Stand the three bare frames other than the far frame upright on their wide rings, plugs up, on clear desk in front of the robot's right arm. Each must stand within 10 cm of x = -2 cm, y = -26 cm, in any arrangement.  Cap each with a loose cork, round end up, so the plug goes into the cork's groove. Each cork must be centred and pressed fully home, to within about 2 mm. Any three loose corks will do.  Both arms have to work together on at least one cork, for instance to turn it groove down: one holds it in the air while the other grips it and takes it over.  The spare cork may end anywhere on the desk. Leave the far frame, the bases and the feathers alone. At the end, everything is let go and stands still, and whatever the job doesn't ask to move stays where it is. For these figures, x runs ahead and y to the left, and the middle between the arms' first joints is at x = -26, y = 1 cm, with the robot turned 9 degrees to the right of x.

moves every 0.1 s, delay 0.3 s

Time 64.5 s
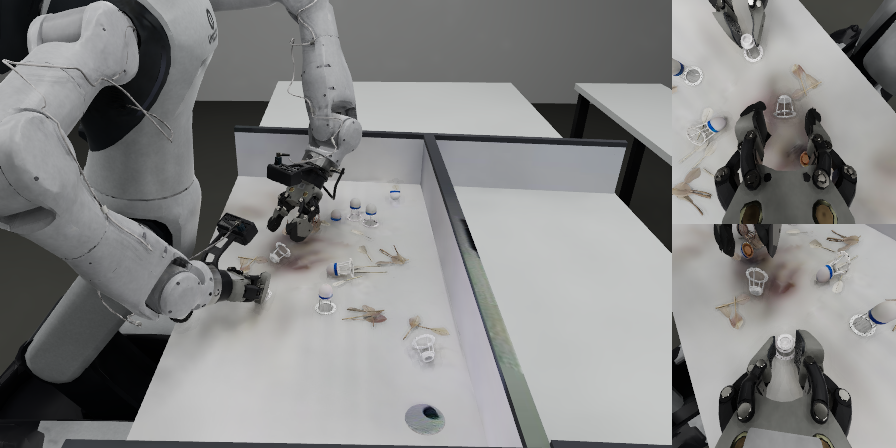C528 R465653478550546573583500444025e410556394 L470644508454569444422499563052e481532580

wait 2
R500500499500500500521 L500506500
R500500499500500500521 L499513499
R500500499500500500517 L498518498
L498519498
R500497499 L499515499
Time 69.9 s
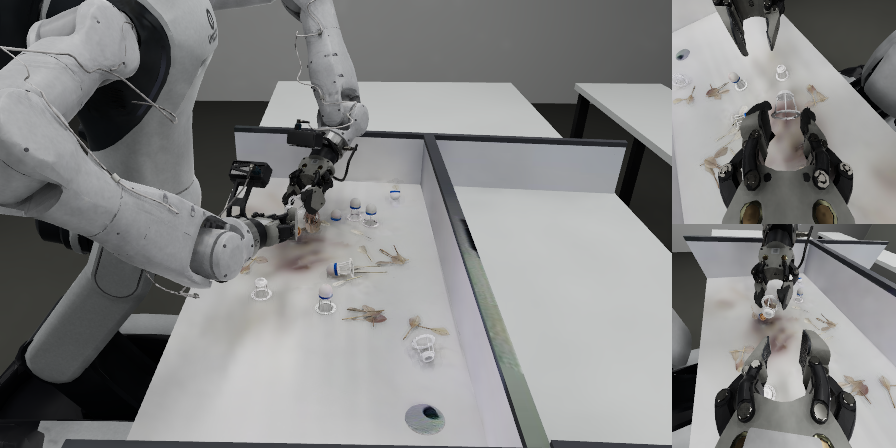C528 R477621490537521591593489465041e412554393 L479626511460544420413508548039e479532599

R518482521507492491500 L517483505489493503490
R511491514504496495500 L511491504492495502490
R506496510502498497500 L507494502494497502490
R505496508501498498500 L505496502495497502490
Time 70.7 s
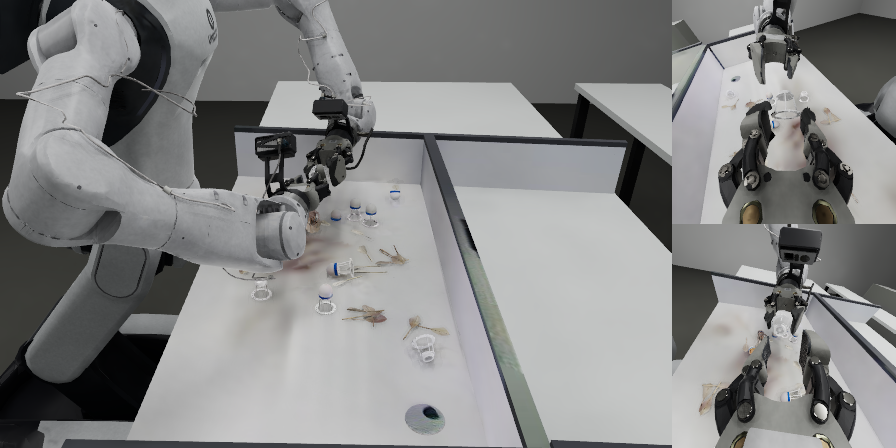C528 R489607504522501597594475479041e422566398 L491612514471517406406512531039e477538609

R501501504 L505496502496498501490
R501501503 L505497501497498501490
L503499501
hold
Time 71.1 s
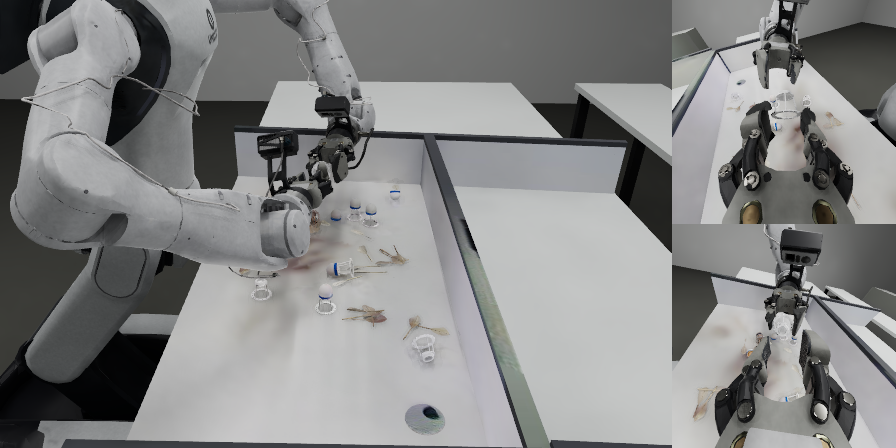C528 R489607506522500598594474479041e422567399 L492610515473513405405512528039e476539611

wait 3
R501501507501499500500
R502501513502498501500
R501500511
R502500508501498500500
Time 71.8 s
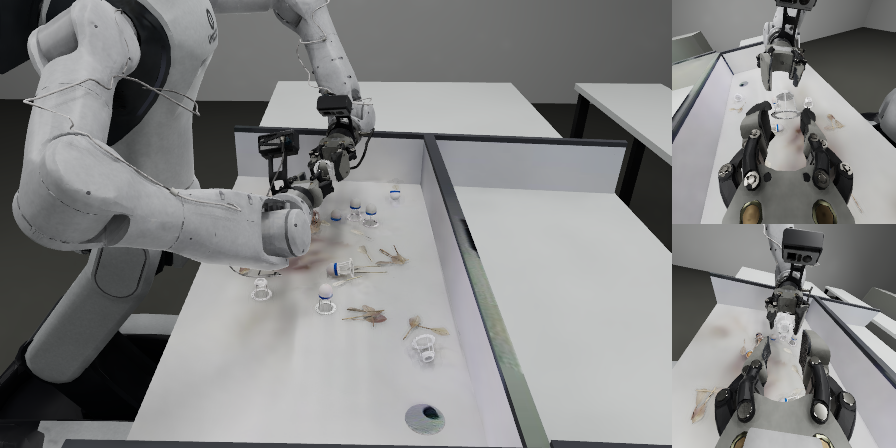C528 R490607508521499598594474479040e424568400 L493610515474511404405512527039e476540611

R502501507
R501500508501499500500
R501501507
R501501506501499500500
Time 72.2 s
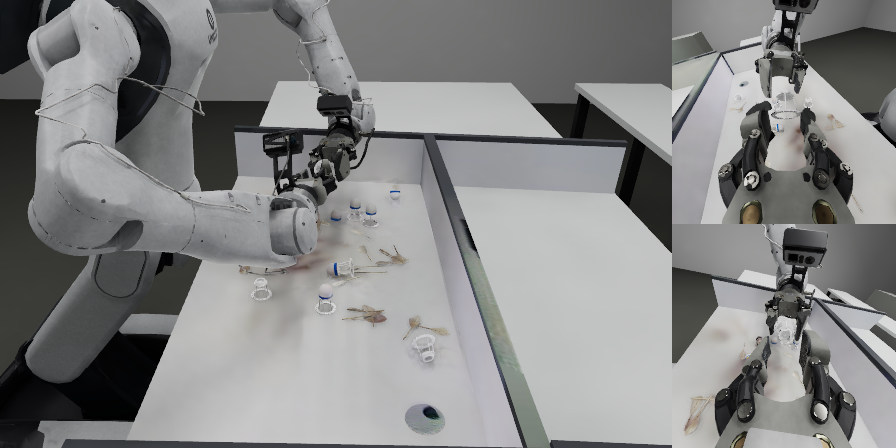C528 R491607511519498598595475481040e426571401 L493610515474511404405512527039e476540611

R500500504
R500500504
R501501505
R500501504501499501460
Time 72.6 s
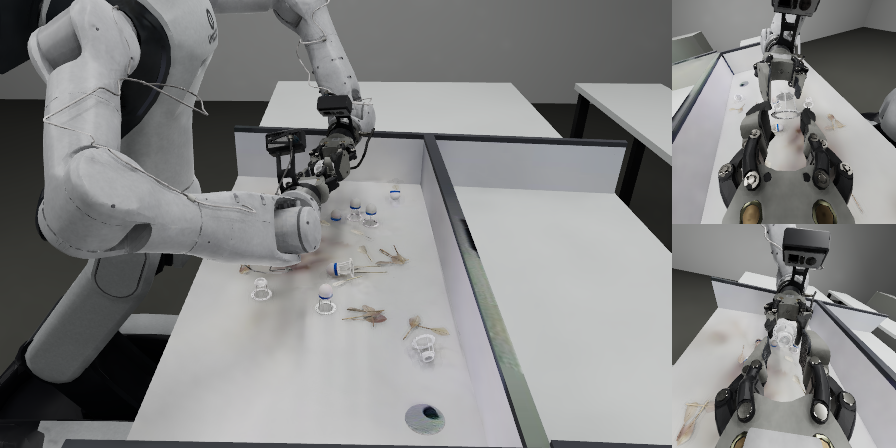C528 R491607514518497598595475481040e427573403 L493610515474511404405512527039e476540611

R500500501500499501460
R500500500500500500474
R500500500500500500477
R500500499500500500477
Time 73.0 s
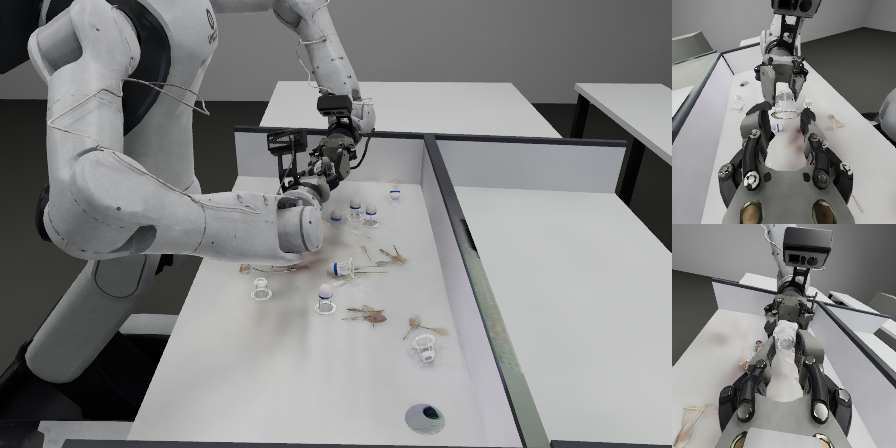C528 R492607515517497598595475482023e428573404 L493610515474511404404512527039e476540611

R500500499500500500477
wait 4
L500500500500500500515
L500500500500500500515
L500500500500500500512
hold
L500501502
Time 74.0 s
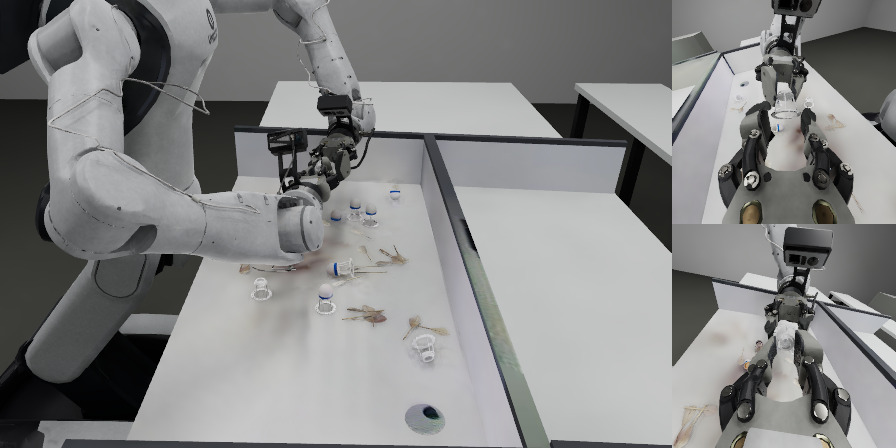C528 R492607515518496598595475482023e428573404 L493610515474511404405512527050e476540611

L501501504
R499500499 L504502511
R499500497 L506503518
R497498493 L510506523504499498500
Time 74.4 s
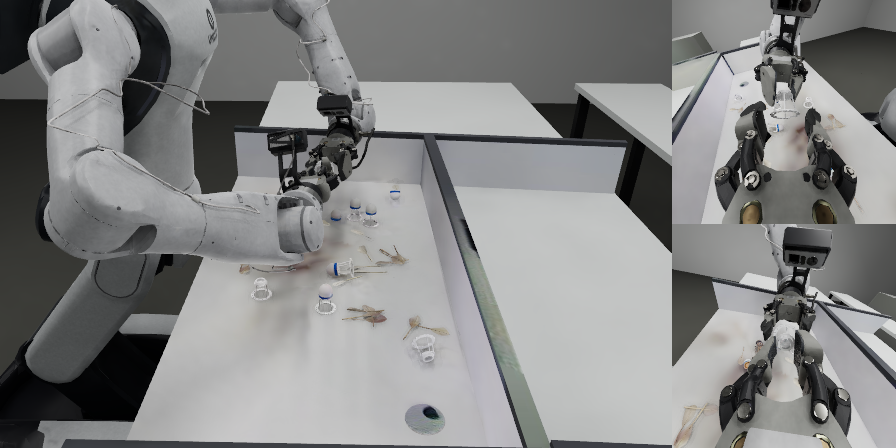C528 R492607515517497598595475482023e428573403 L493610515474511404405512527052e475540612

R496498489 L512507525507499496500
R495501486496500501490 L514507522512499493500
R495503485492500502490 L514508518516499491500
R497506487488500503490 L514506519517500491500
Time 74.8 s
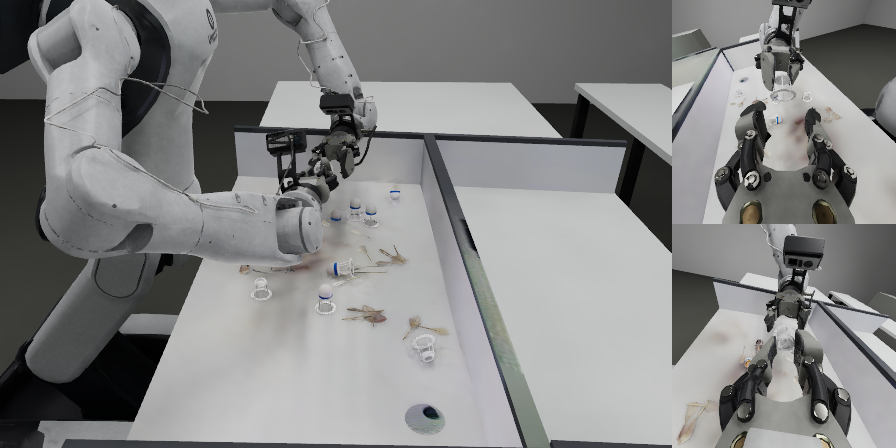C528 R491607512518496598595475482023e426571402 L495612523474516405405513528052e475537614

R498509490484500504490 L517508523517500491500e494479509
R498510490484500504490 L520510526516499492488e494485509
R498511489485499503490 L521509526514499492488
R498508493490499502490 L515506518509500494492
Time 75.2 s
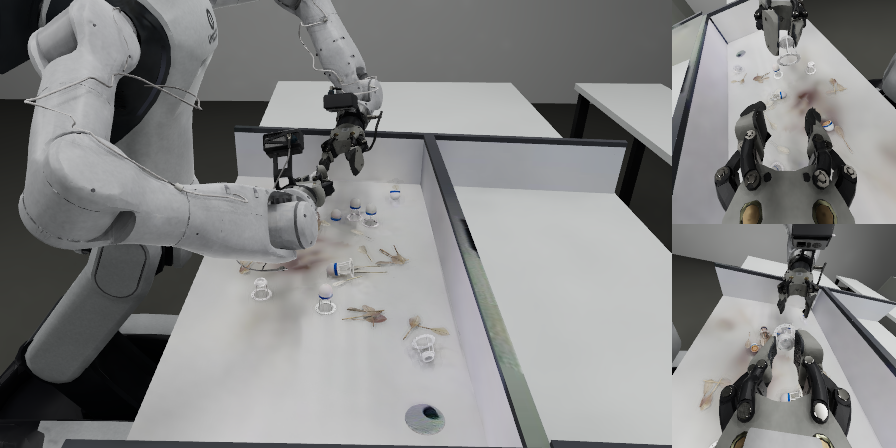C528 R489611506517516597597478487023e424565399 L501617532479543412407518532052e473529617

R499507493491500502490 L516507520509499495500
R497513490489500503490 L520512526511499494500
R497513489489500502490 L522511527511499494500
R497515488489500503490 L521512527512499494500
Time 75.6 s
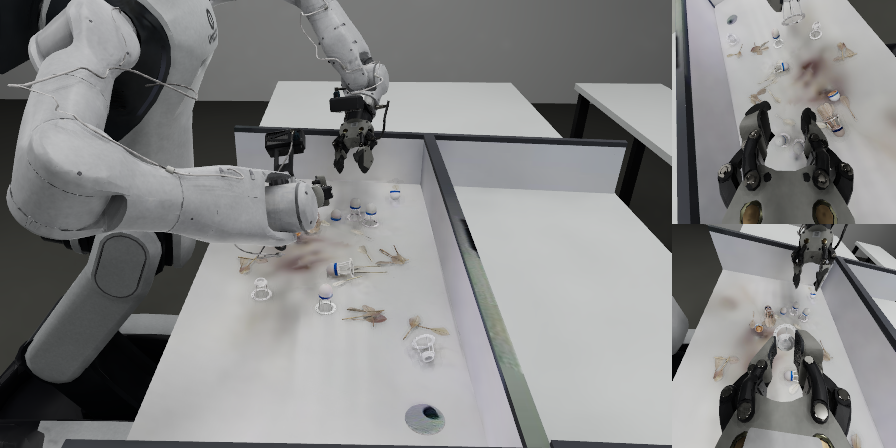C528 R488616502515534593598480491023e423561397 L508621541484558420408520534040e472525618

R496518486488499503490 L522512528512499494500
R496518486489499503490 L521511527511500494500
R495518486489500503490 L521512527511500494500
R495519486488500503490 L522512528512499494500e500501501
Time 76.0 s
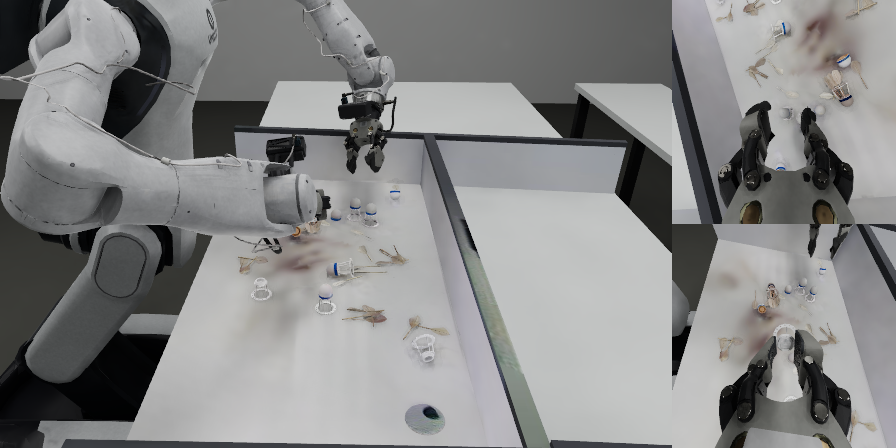C528 R487623496513550585598483495023e422559396 L516626552490572431410522536040e472523618

R495518487489500503490 L521511527512499494500e500502501
R496518487488499504490 L521510525512499493500
R495519486485499505490 L521512526514499492500
R498512492490500502490 L515508519510500495500
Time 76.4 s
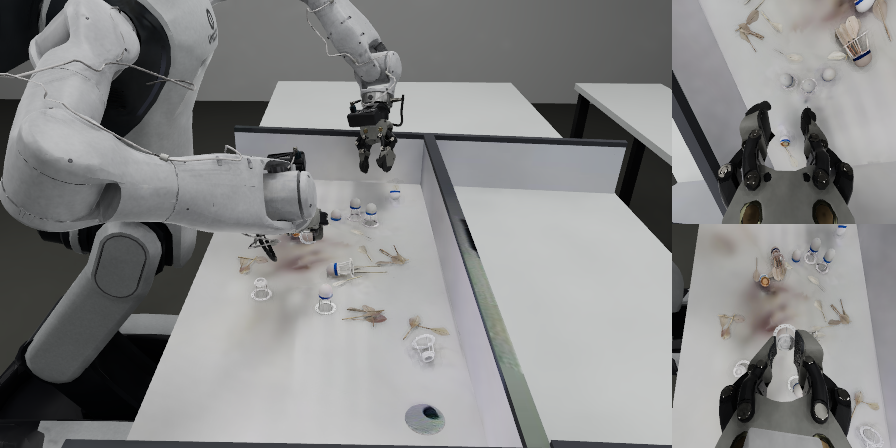C528 R485633489510567574599487498023e422559396 L525632565498585447412523541040e473522616

R496511494490499503490 L514507518511500494500
R496514491486499504490 L517508521514499492500
R498508498491499502490 L510505512509500495500
R498509500491499502490 L507506509509500496500
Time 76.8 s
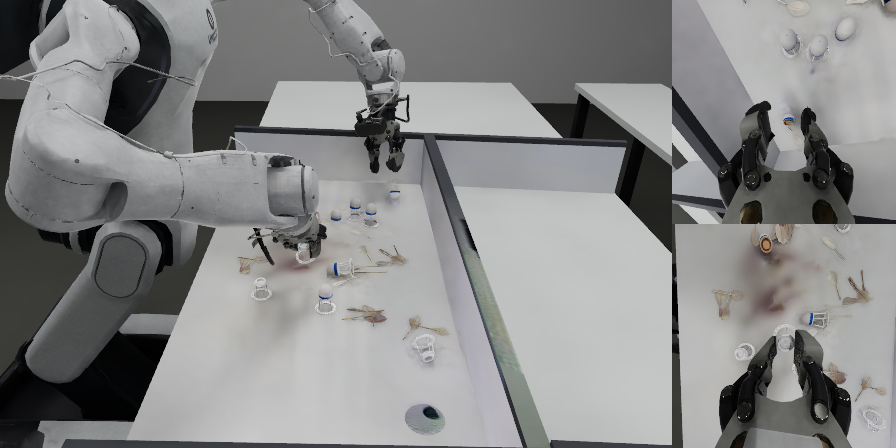C528 R483639483506579561600492500023e424559396 L531636573505592461413524544040e473522615

R497514497489499503490 L508508512511500494500
R498512500491499503490 L506507508510500495500
R499510500493500502490 L504506505507500497500
R499509501496500501490 L503505503504500498500e501504500
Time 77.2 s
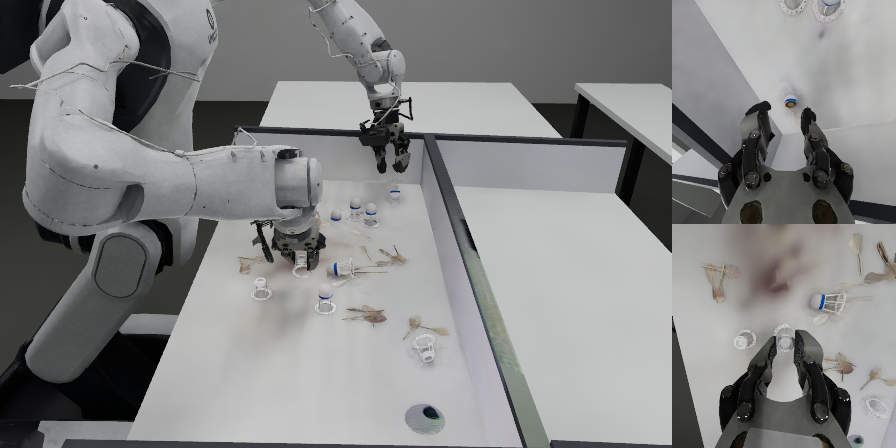C528 R482645480502589545600497502023e428562398 L536640579514596478415524547040e474521612

R499508502497500501490 L502506504503499498500e500505502
R499508501497500501490 L501505502502499499500
R499506502497499502490 L501504500502500499500
R499504501 L501502500
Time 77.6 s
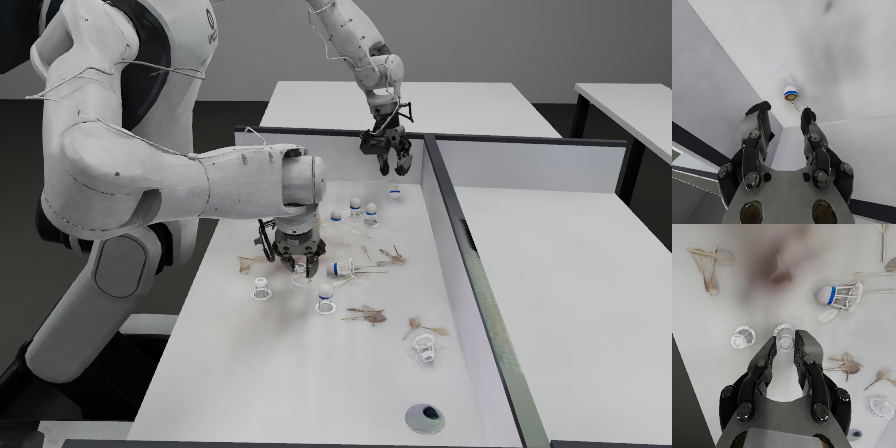C528 R482648479501592539600498502023e431564400 L537642581518597484416523549040e475522611

R500504503 L501502499
R499506502 L501503499
R498505503 L501502500
R498502502
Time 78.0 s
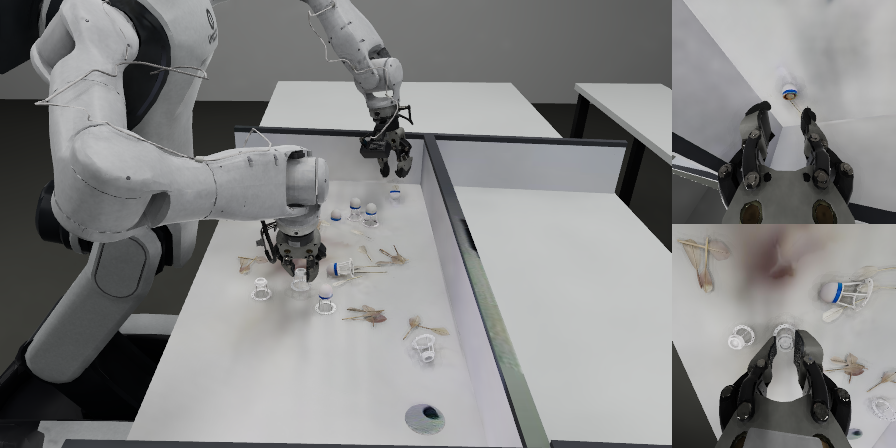C528 R482650479499593537600500503023e432565401 L537643581518597486416523549040e475523611

R499501502
R499501502
R499501502
R499500502
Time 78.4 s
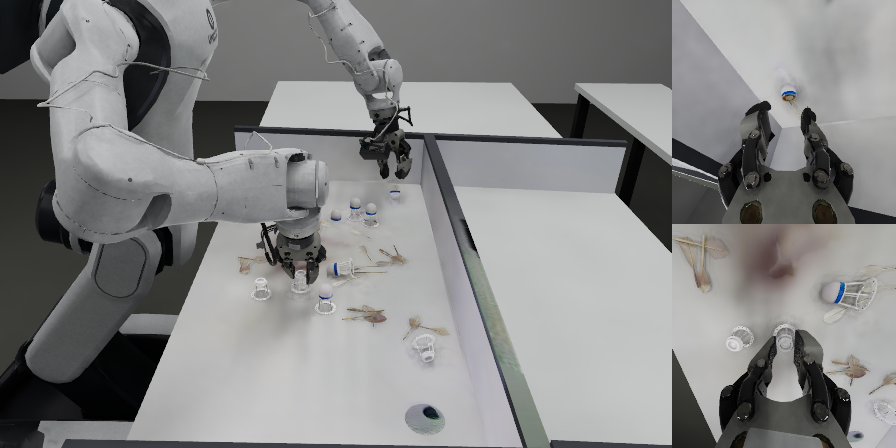C528 R482651480499593537600500503023e432566402 L537644581518597486416523549040e475523610

R499500502
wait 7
R500503500
R500506499
R501507498
R501505498
R500503499
R500503499
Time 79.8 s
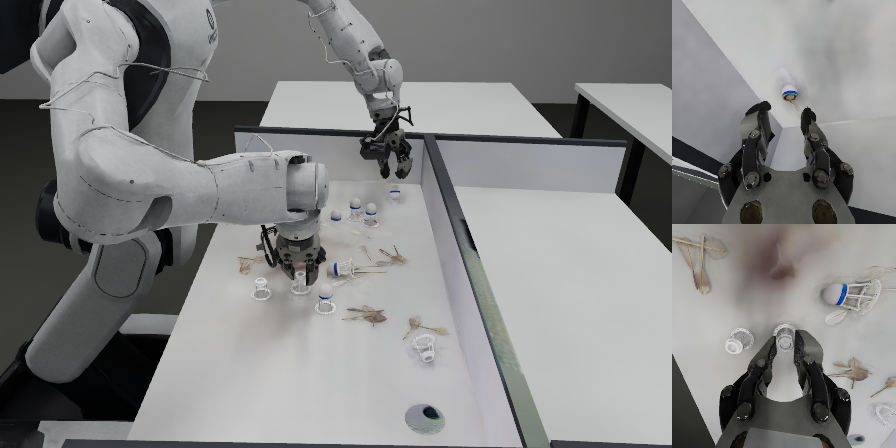C528 R482652479499593537600500503023e433566402 L537644581518597486416523549040e475523610

R500504499
R500504499
R500504499
R500500500
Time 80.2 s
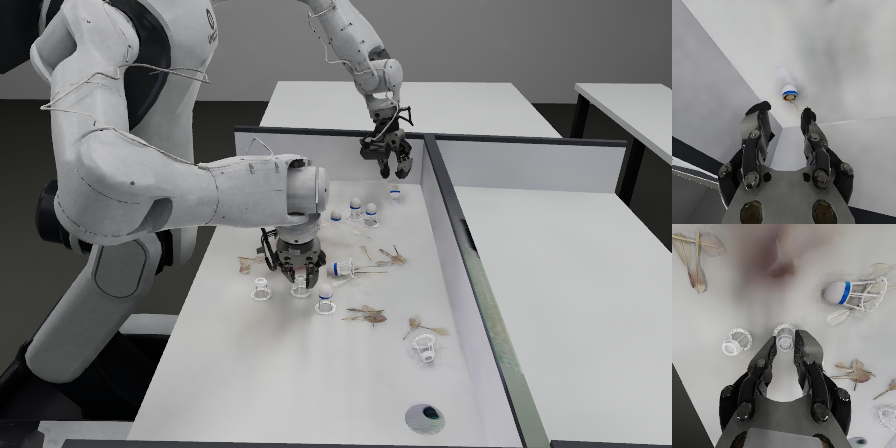C528 R482653479499593537600500503023e433567402 L537644581518597486416523549040e475523610

R500500500
hold
hold
hold
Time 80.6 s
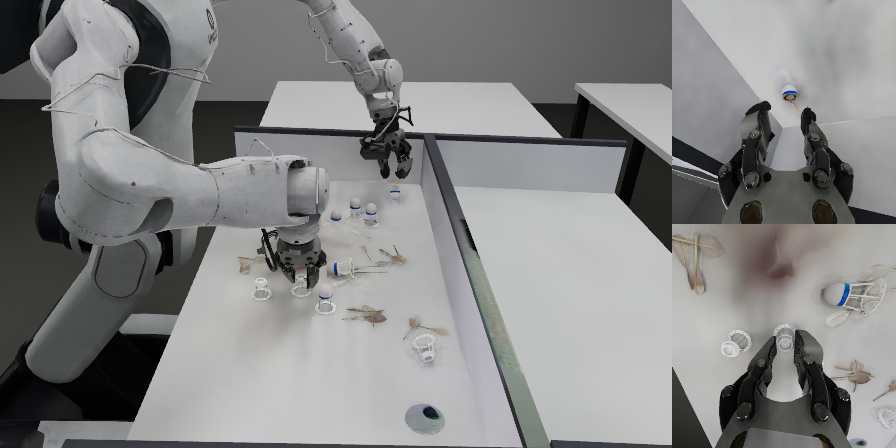C528 R482653480499593537600500503023e433567402 L537644581518597486416523549040e475523610

hold
R500500499501500500523 L500507499498500499500
R500500499501500500523 L500514498496499499500
R500500498500500500519 L497519500496499500500
L498519499495499499500
R501497498 L499516500
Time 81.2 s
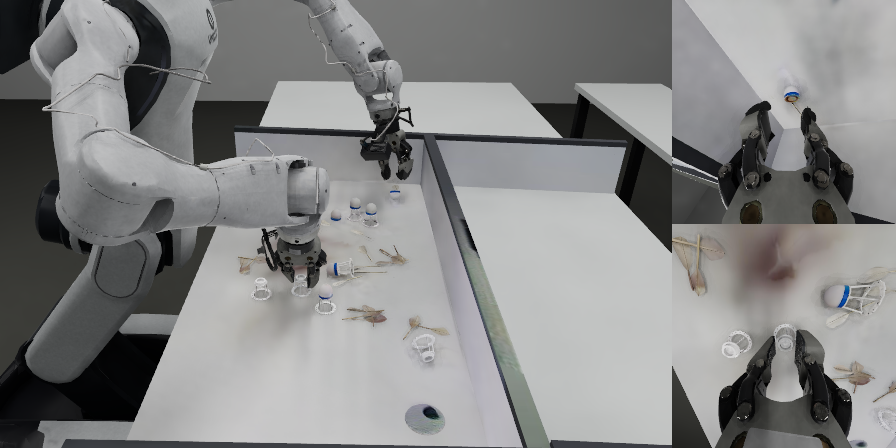C528 R482653480499593538600500503042e433567402 L538646581520597483416525548040e476525611

R501494498 L499513501
R501488499 L500508500
R501483499 L499505499
R502479499 L500503499
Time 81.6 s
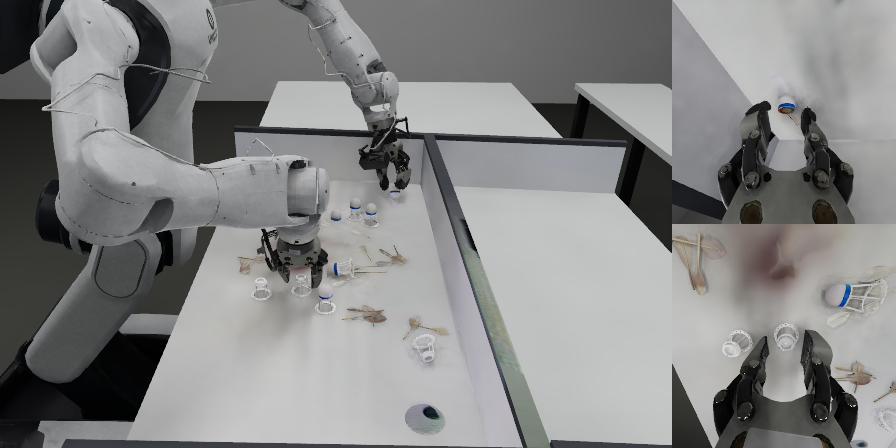C528 R482652480498593538600501503046e433566402 L537653581521596479416528546040e476530611

R503477499 L500502499
R503479499 L500501499500501500460
R503482499 L499501499500500500460
R502489499 L500501499501500500474
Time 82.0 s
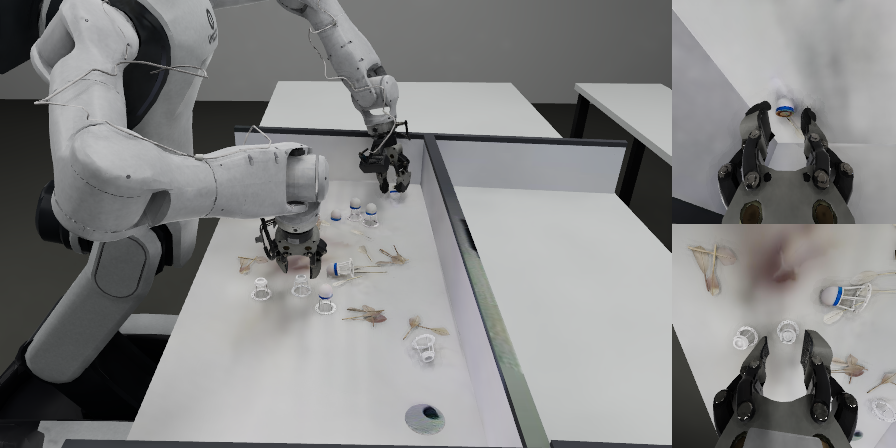C528 R481646480498593538600501503046e432564401 L537654581521596479416528546040e476531611

R502495499 L499501499500500500477
R501498498 L499500498500500500477
R501499498 L498500498500500500477
R501499499 L498498499
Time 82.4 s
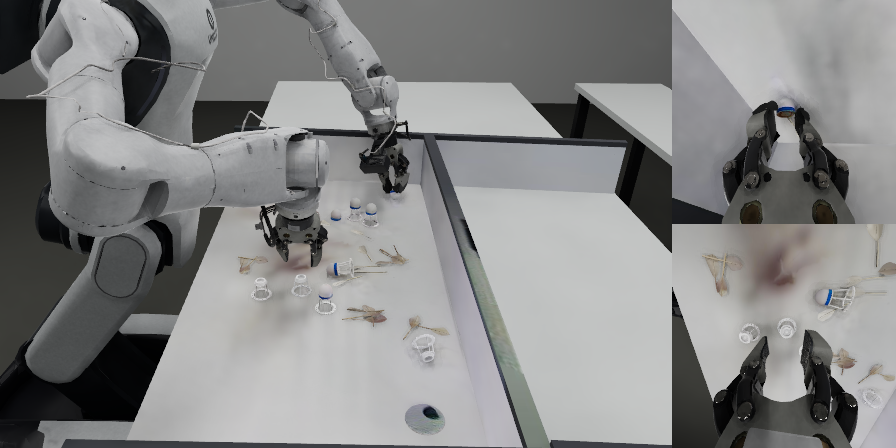C528 R482641480498593538600500503046e432562400 L538654581521596480416528546023e476532611

R501499499 L498496499
R501499499 L499488499
R501499499 L499482500
L500480500
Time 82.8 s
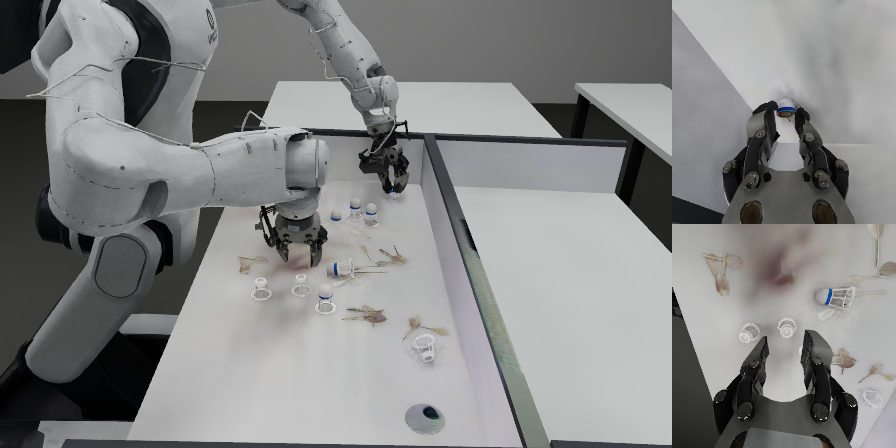C528 R482641480498593538600500503046e432562400 L537653581521596480416529546023e476530611

L499483501
L499487501
L499489501e496495507
L498492501e496497507
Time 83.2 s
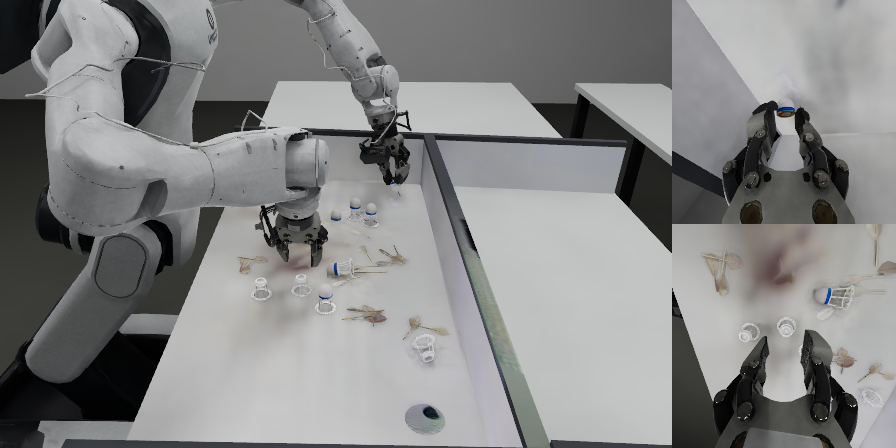C528 R482641480499593538600500503046e432562400 L537646580521596479416529546023e475526613

Re503495499 L499493499
Re503495499 L499493499
L499493499
L499493499
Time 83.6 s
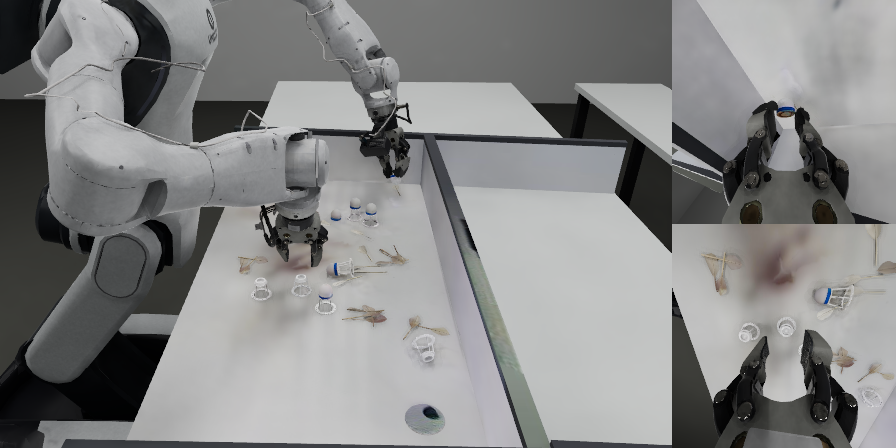C528 R482641480499592538600500503046e432562400 L537642581521596480416528545023e473523615

L499494499
L499497500
hold
hold
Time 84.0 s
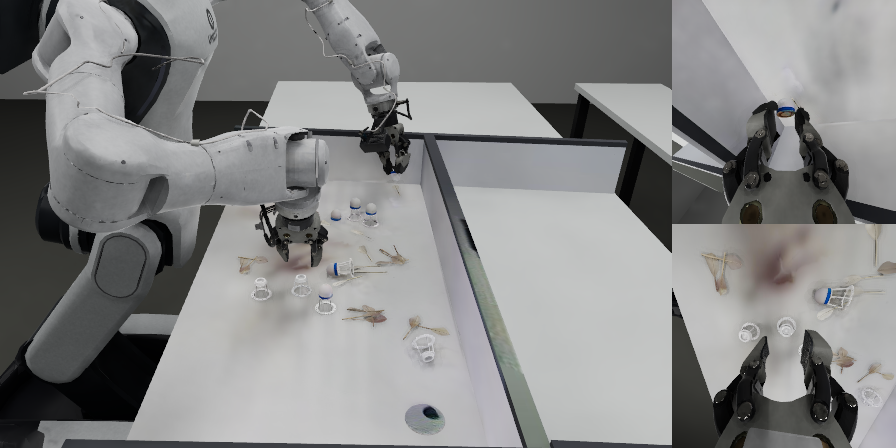C528 R482641480499593538600500503046e432561400 L537639581521596480416528546023e473522616

hold
R501498501503502501494 L497499496496500501490
R501496502506504503494 L495497492493499500490
R502494502510506505500 L492495488488498500490
R502493503513508506500 L488494483483497500490
R503492502514509507500 L486492480482496500490
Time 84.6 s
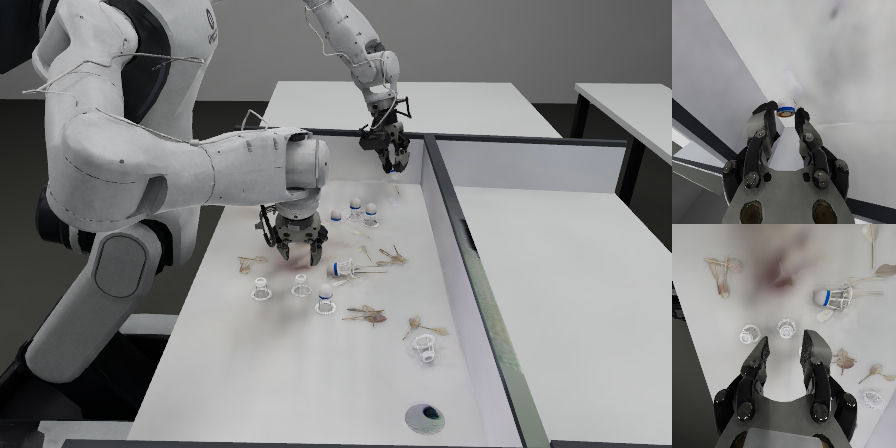C528 R482640481498591542600502501041e431560399 L537639579521594475415531544023e472522618

R503490503514508508500 L481492476482496501490
R505489504513508507500 L480490472483497500490
R505488505512507506500 L479489471484497500490
R503492503508505504500 L483492478488498500490e490508515
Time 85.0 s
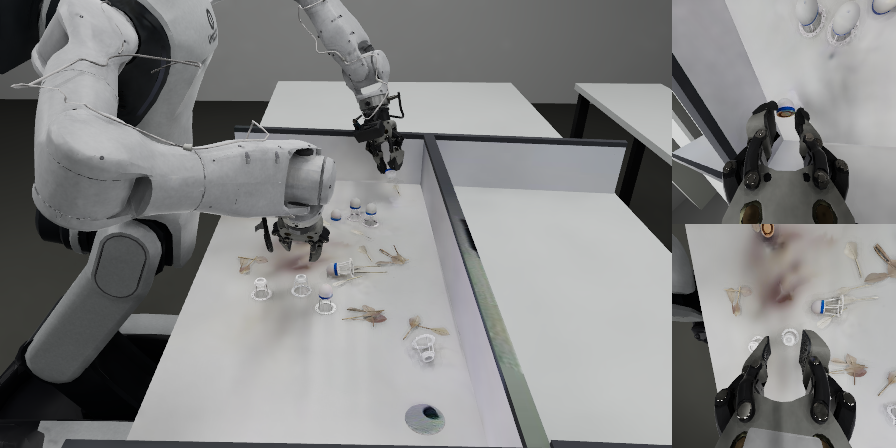C528 R482636483495579561599513491040e429559398 L531635571524585453414540530023e467523625

R503491503507505504500 L483492478490498500490e490509513
R503488505509505505500 L482490474488498500490
R504488505509505504500 L479489471487498501490
R505487506509506504500 L479490472488498501490
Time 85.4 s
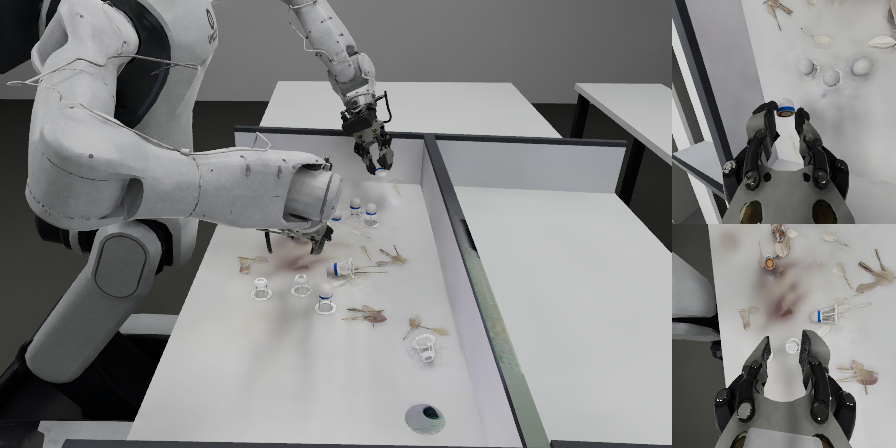C528 R484631486495568573596524484040e427559397 L524630560527573438413547517023e463526632

R505485507510506505500 L478489471488498500490
R505485506510505505500 L479489472488498500490
R504486506509505505500 L478490472488498501490
R505485506509506505500 L478489471487498501490
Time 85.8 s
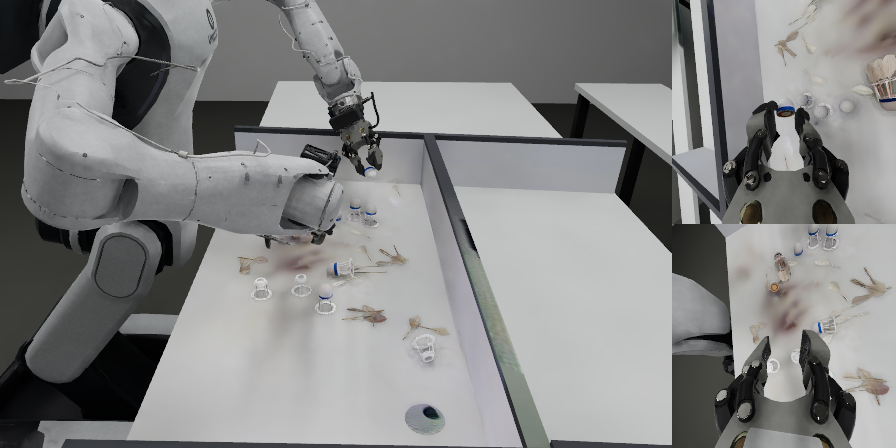C528 R486625489497558582593532481040e427559397 L517626550529563428413549507023e461528635

R505485506509506504500 L478489472488498501490
R504487506509505504500 L479490472488498500490e496517504
R503487506510505505500 L478489471487498500490e497520503
R504488506510505505500 L478490472488498501490
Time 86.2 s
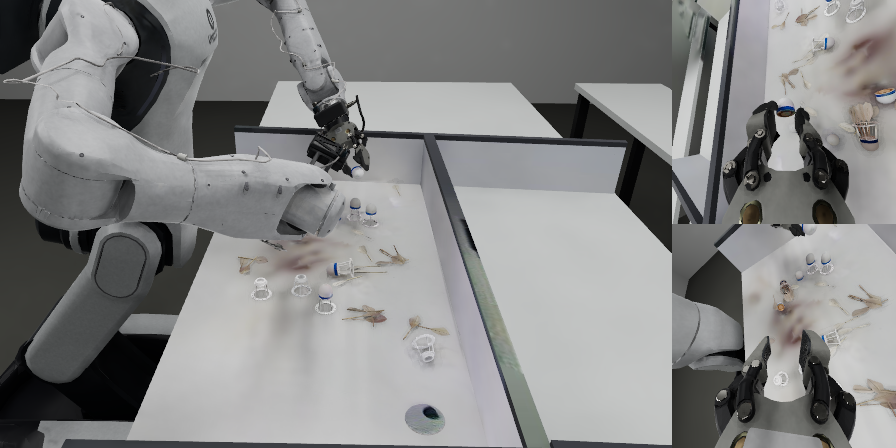C528 R487618492500546589589541479040e426559397 L509621539532549419413549496023e459533636

R503488506510506506500 L478489472487498501490
R503488506512507506500 L477488470485498500490
R501492504509505504500 L482493478489499501490
R501494504509505505500 L483494480488498501490
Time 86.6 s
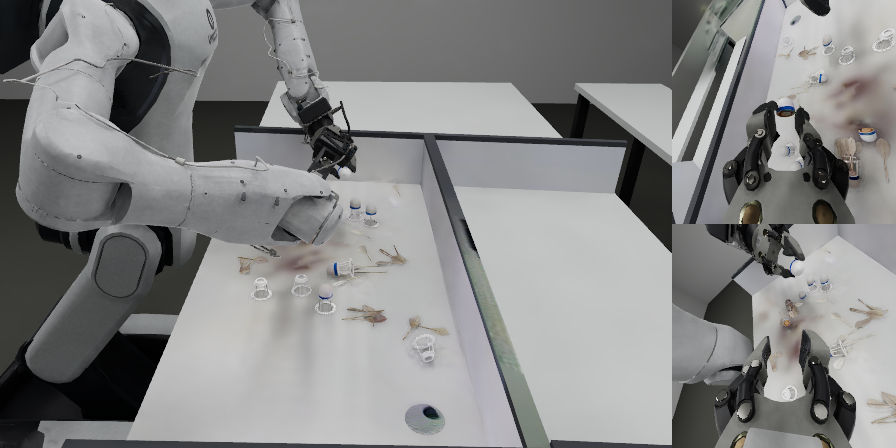C528 R490611496506529595583552479040e425559397 L501615526536530412414548481023e459540636

R502491505512506506500 L486491479485497500490
R500496503508504505500 L486497485489499501490
R499498508508504505500 L491498489490498501490
R501496512511506506500 L493496489488497500490
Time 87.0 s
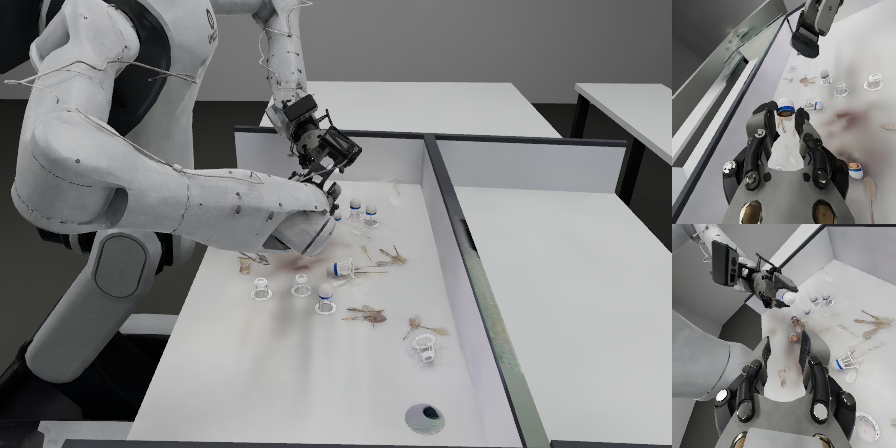C528 R491607497512517598578560480040e424560397 L495611518539515409415544471023e460547633

R499499511509504505500 L492498489489498500490e495525494
R498500510506502503500 L495500493493499501490e495519496
R499500510505502503500 L497500495495499500490
R499501510504502502500 L498499496496499500490
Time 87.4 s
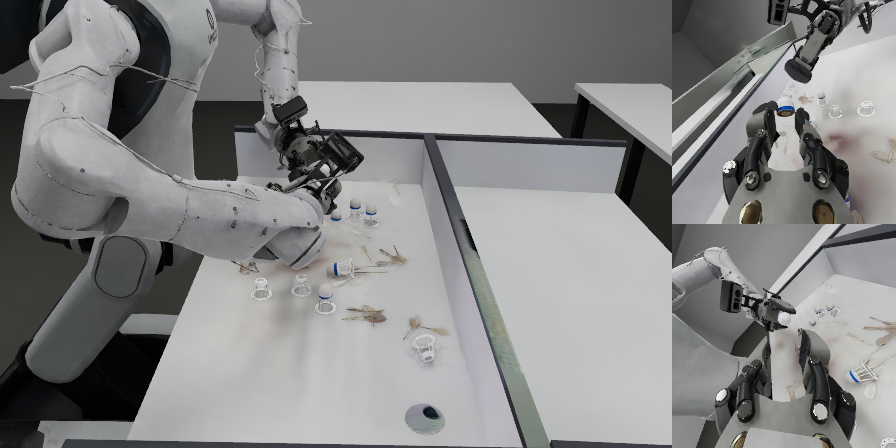C528 R491606500518506598572567483040e424562397 L492609514541501409416538462023e460556631

R498501509503501502500 L498500497496499500490
R498501508 L498500497497499500490
R499501507 L499501498
R499501508
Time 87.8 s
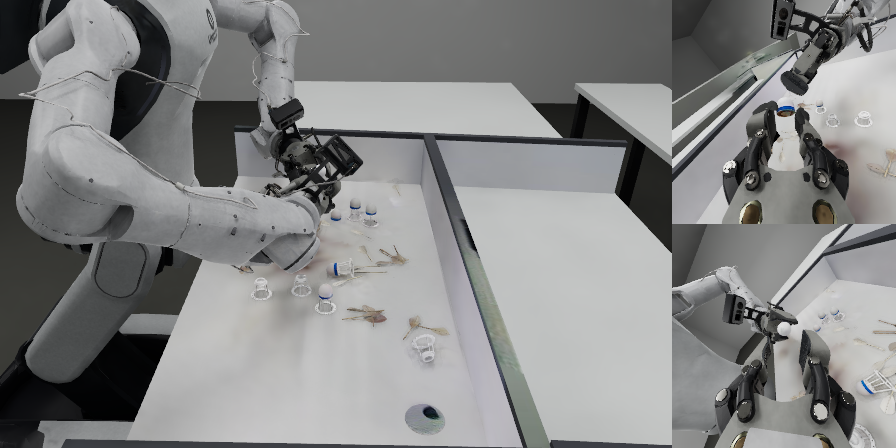C528 R492606504521501598569570484040e425565399 L490609512542494410416536459023e459561630

R498501507
R498500504
R499501502
R499501502
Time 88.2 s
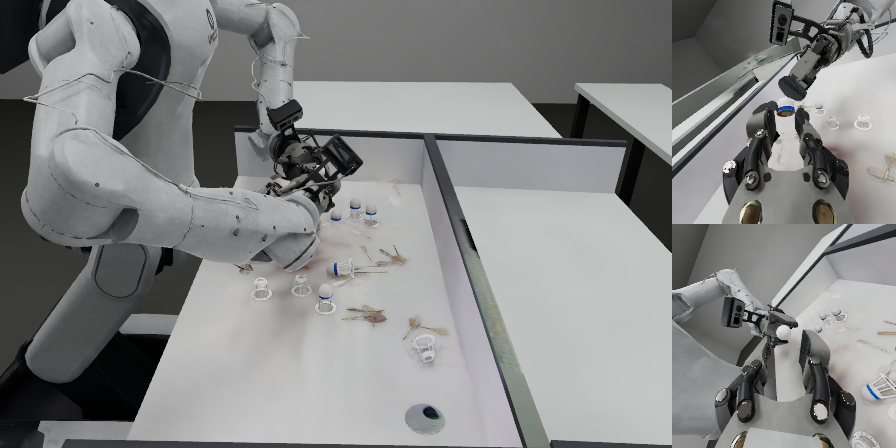C528 R492606505521501598569570484040e425566399 L490609512542494410416535458023e459562629

R499501502
R499500502
R499500501
R499501501
R499501501
R499500501
R498500502
R498500502
R499501501
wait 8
R500501507499498500500
R500501512499497501500
R502499509
R502500507499498500500
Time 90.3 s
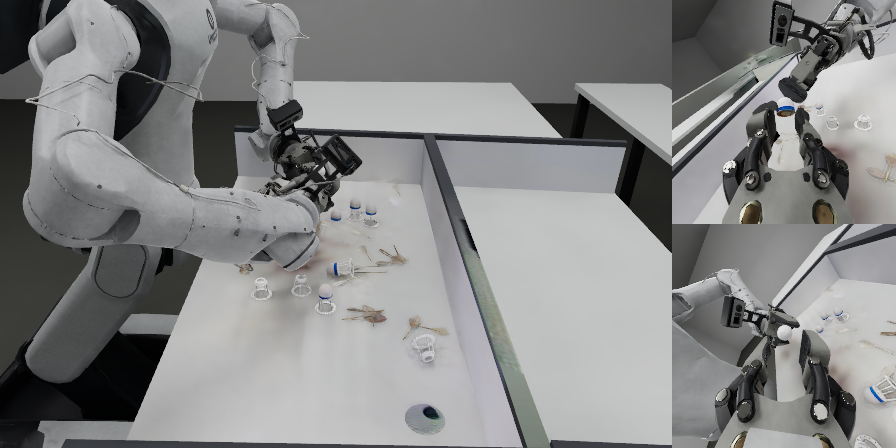C528 R491607507520502598569571485040e426566400 L490609512543494410416535458023e459562629

R502501507
R502499507499499500500
R501500506498498501500
R501499506
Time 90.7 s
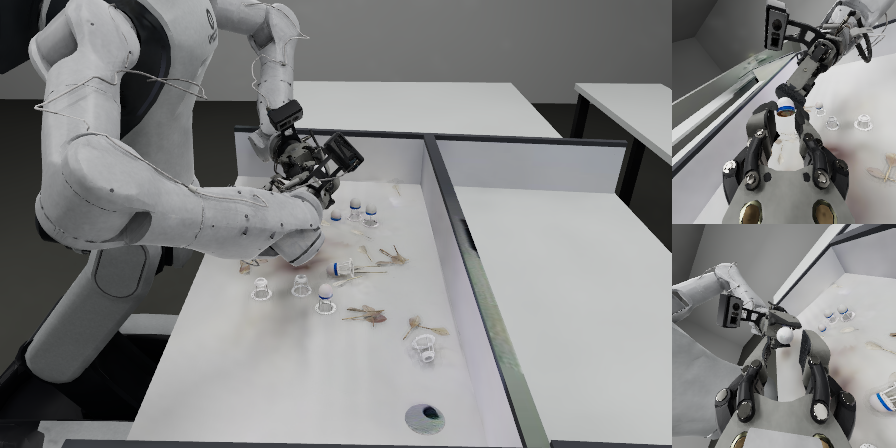C528 R491607511517503599569571487040e428568401 L490609512543494410416535458023e459562629

R502499506
R501501506
R501500503500500500460
R501500501500500500460
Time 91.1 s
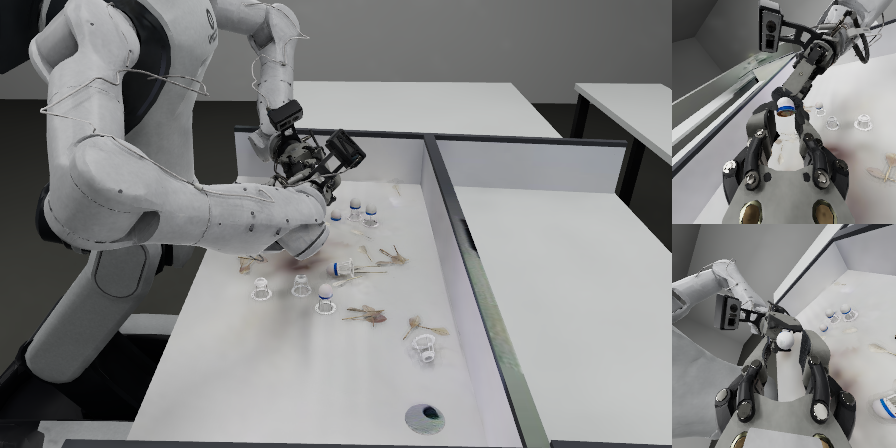C528 R491607513515504599569571487040e430569402 L490609512543494410416535458023e459562629

R501500500500500500474
R501500500500500500477
R501500499500500500478
R501499499500500500477
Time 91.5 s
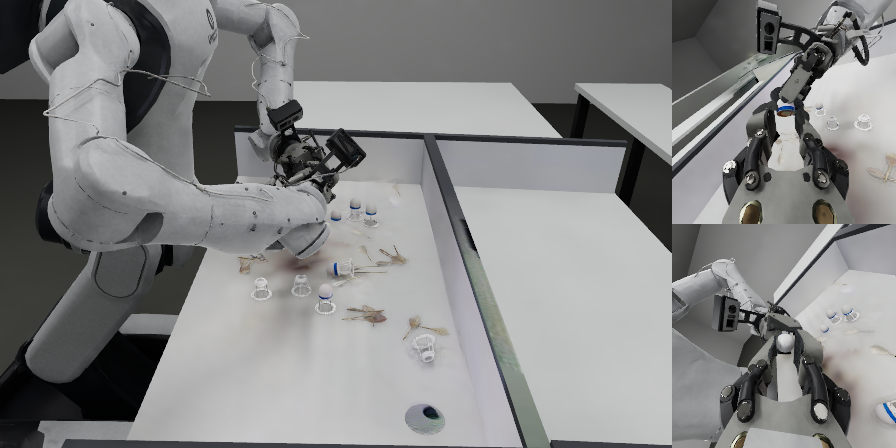C528 R491608514514504599569571487023e430569402 L490609512543494410416535458023e459562629

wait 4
L500500500500500500517
L500500500500500500517
L500500501500500500514
hold
L499501503
L498501504
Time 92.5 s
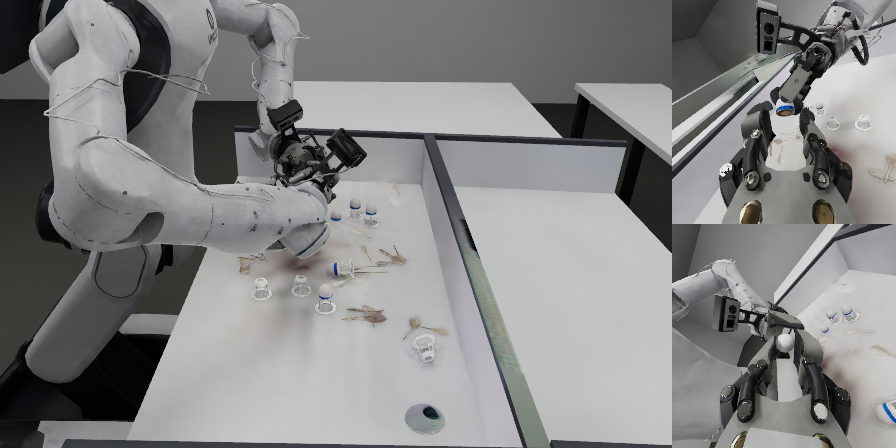C528 R491607514514504599569571487023e431569402 L490609512543494410416535458038e458562629

R500500499 L495503510
R500499497 L492505515
R500498492 L488504519
R500497488 L485500521
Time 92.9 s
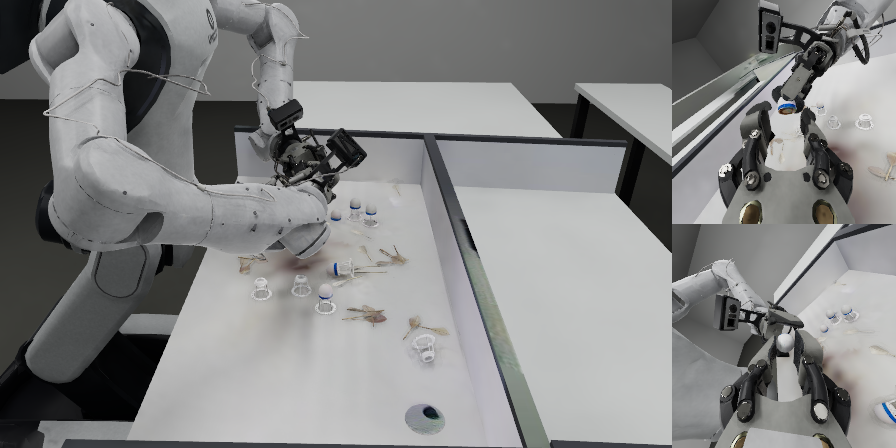C528 R491607514514504599569571487023e430569402 L490609514543493410417536458039e457561631

R500500485496501498490 L484492517
R499503483492501497490 L484486512
R497507485487500495490 L484483510
R497511488484500494490 L484484510
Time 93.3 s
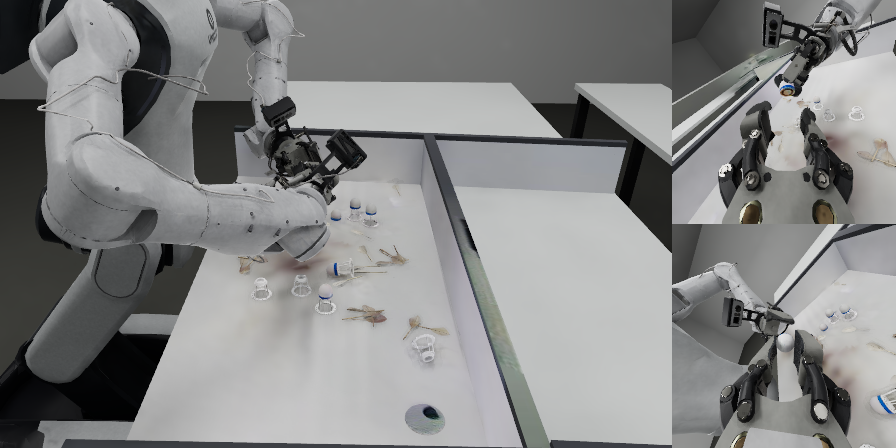C528 R491607509515506599569571485023e429566400 L485609522543494410416535458039e453558636

R495513487484500494490 L487487508
R494516485483500493490 L490490506e488494511
R493520482483501493490 L495495504e491498507
R492521480483501494490 L499498501
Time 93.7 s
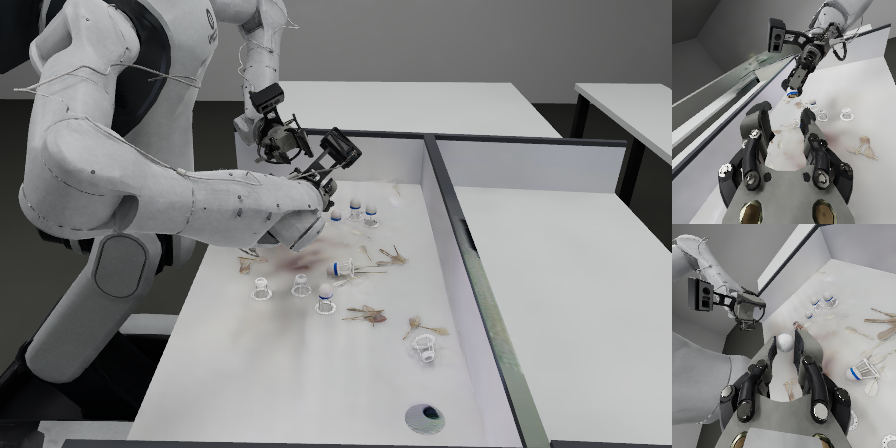C528 R490613502517529594575558469023e424560397 L478602526543494410416535458039e449554641

R490525478484500495490
R488526477485500495490
R491520483490500497490
R491519485489500497490
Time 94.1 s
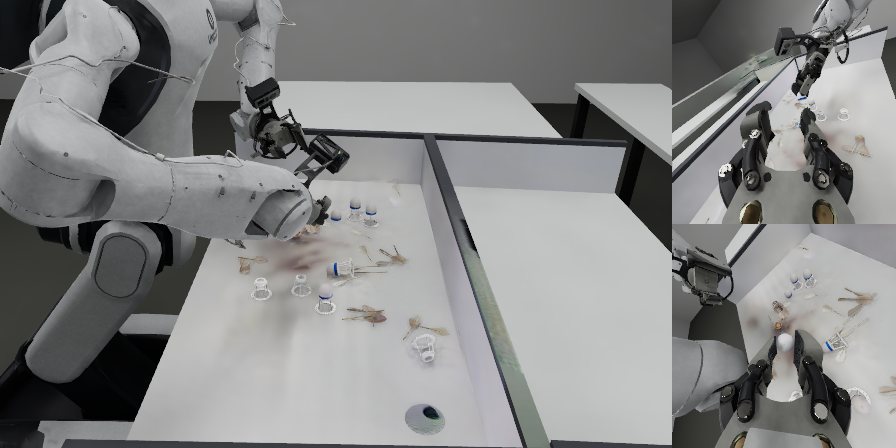C528 R487621495521547586579543457023e420556395 L478601526543494410416535458039e447553643

R492523481485501495490
R490522481483500494490
R490520484483500494490
R492519489485500495490
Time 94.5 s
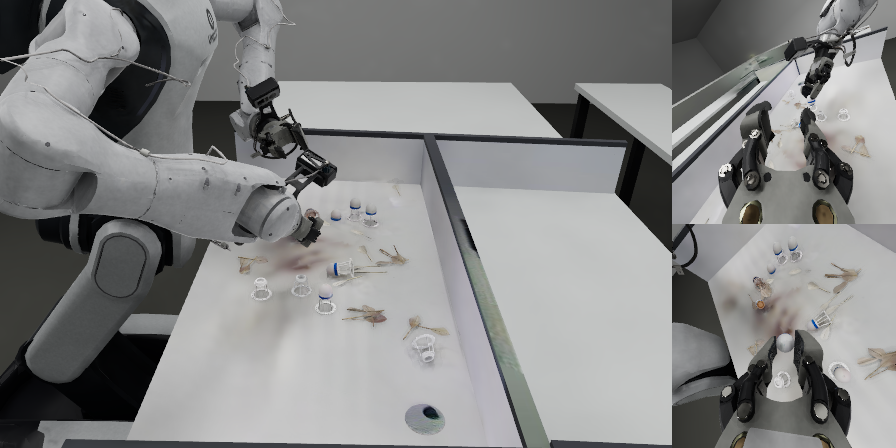C528 R484632485527563573581525448023e416552393 L478601526543494410416535458039e447553643

R494518493487500496490
R496514497490500497490
R496511501494500498490
R497510502496500499490
